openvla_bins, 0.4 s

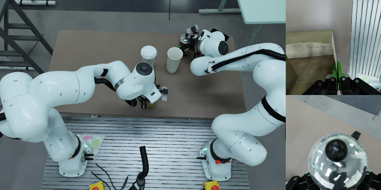R 259 -318 1362, -41 -26 87, 83 -50 24, 73. L 4 43 1178, -1 43 90, -1 90 -43, 4. Camera 1164, 0 -43 -90

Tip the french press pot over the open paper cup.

129 128 127 128 128 128 255 128 127 126 128 128 128 69
